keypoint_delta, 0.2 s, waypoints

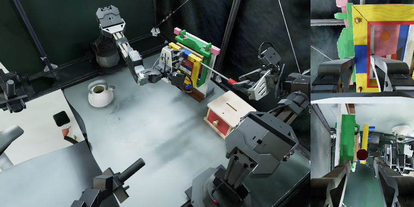R 294 509 537, -59 48 65, -73 4 -69, 36. L 109 518 710, 74 4 67, -4 100 -2, 25. Camera 794, -1 76 65, 100 1 0

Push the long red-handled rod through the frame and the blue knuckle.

R496509505501500502494497496 L500500500501475500499525500
